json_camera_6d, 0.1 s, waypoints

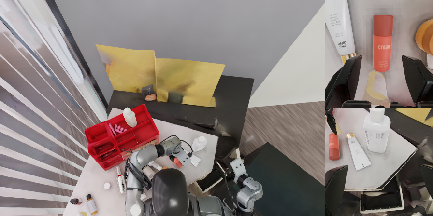R 296 265 898, -39 -34 85, 88 -42 24, 82. L 76 266 1035, 11 58 81, -75 58 -31, 48. Camera 1120, 0 -47 -88
{"right": {"position": [0.296, 0.265, 0.898], "rotation": [-0.274, -0.842, -0.464, 0.878, -0.416, 0.237], "gripper": 0.082}, "left": {"position": [0.076, 0.266, 1.035], "rotation": [0.653, 0.575, -0.493, -0.750, 0.582, -0.315], "gripper": 0.048}}

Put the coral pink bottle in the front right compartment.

{"right": {"position": [0.296, 0.265, 0.898], "rotation": [-0.275, -0.842, -0.464, 0.878, -0.417, 0.237], "gripper": 0.082}, "left": {"position": [0.077, 0.273, 1.044], "rotation": [0.653, 0.580, -0.488, -0.751, 0.579, -0.317], "gripper": 0.050}}
